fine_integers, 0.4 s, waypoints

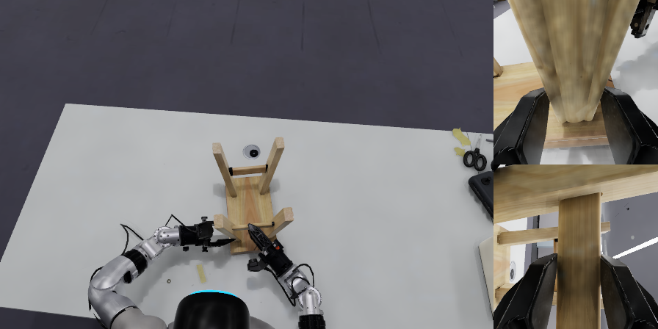R 296 -43 131, 71 68 16, -17 -5 98, 28. L 299 12 79, 21 -95 -25, -97 -17 -15, 34. Camera -30 -50 1043, 49 3 -87, 6 -100 0
29590,-4327,13077,5995,15859,18002,2801,29850,1167,7920,14899,-14108,13130,3396

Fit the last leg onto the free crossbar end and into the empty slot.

29697,-4729,9901,6691,16990,17029,0,29309,1938,4998,15753,-14339,12222,52
